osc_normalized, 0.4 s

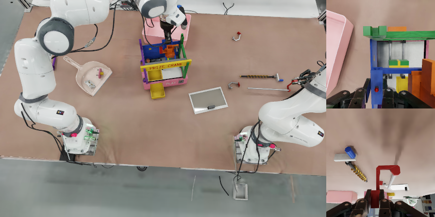R 350 -797 110, 4 85 -53, -100 3 -2, 14. L 496 19 259, 2 -2 -100, -98 -22 -1, 20. Camera -207 10 1090, 32 1 -95, 5 -100 1

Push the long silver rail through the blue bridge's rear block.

[0.001, 0.000, 0.003, 0.006, 0.006, -0.001, 1.00, 0.000, 0.000, 0.000, 0.000, 0.000, 0.000, 1.00]
